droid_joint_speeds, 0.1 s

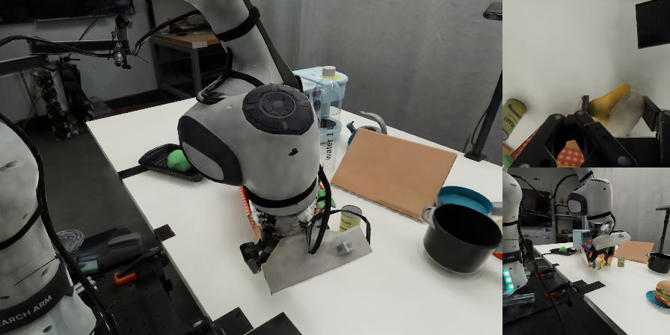R joints 19 0 -40 -158 55 158 -148, 372 -130 62, 23 23 -95, -95 27 -17, 61. Camera 104 -456 497, 46 74 -50, 84 -55 -4

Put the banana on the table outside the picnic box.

[0.01, 0.12, 0.02, 0.04, 0.24, -0.03, -0.20, 0.76]
